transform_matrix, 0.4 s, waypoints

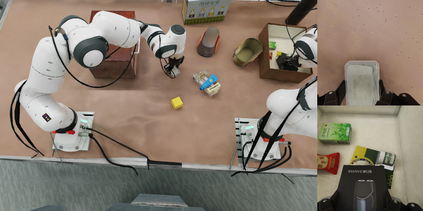R 439 -744 50, 47 -5 -88, -11 -99 0, 73. L 380 -38 19, 0 1 -100, 64 -77 -1, 58. Camera -248 27 1080, 34 2 -94, 4 -100 0
right matrix: 0.876 -0.113 0.468 0.439 -0.101 -0.994 -0.050 -0.744 0.471 -0.003 -0.882 0.050; gripper: 0.073
left matrix: 0.770 0.638 -0.005 0.380 0.638 -0.770 0.006 -0.038 0.000 -0.007 -1.000 0.019; gripper: 0.058

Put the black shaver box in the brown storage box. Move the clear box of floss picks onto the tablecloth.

right matrix: 0.877 -0.111 0.467 0.439 -0.098 -0.994 -0.051 -0.742 0.470 -0.001 -0.883 0.050; gripper: 0.088
left matrix: 0.773 0.634 0.001 0.379 0.634 -0.773 0.000 -0.038 0.000 0.001 -1.000 0.019; gripper: 0.071
